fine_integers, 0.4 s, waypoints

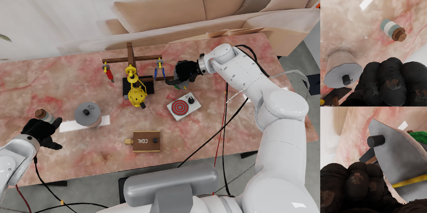R 584 -208 130, 37 4 -93, 2 -100 -3, 88, tips -29 -92 205, -23 -207 202, 8 -122 130, 21 -121 123, 31 -118 111. L 358 377 169, -1 0 -100, 100 1 -1, 89, tips -47 89 190, -41 203 195, -1 122 125, 9 123 120, 18 125 100. Camera 78 -32 914, 40 -7 -91, -17 -99 0
58396,-20780,12989,-30508,-163,-5817,8765,-2918,-9195,20472,-2278,-20670,20231,828,-12191,12964,2118,-12057,12329,3138,-11806,11120,35825,37694,16928,-22111,-22231,28,8878,-4681,8921,19042,-4063,20297,19537,-95,12183,12540,868,12301,11974,1768,12488,10041

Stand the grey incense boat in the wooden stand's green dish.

58176,-20857,13824,-30567,-173,-5707,8958,-2918,-9195,20472,-2278,-20670,20231,827,-12191,12963,2118,-12057,12328,3149,-11804,11136,35822,37688,16926,-22116,-22224,27,8947,-4673,8911,19046,-3976,20224,19560,-93,12182,12542,876,12299,11985,1775,12484,10049
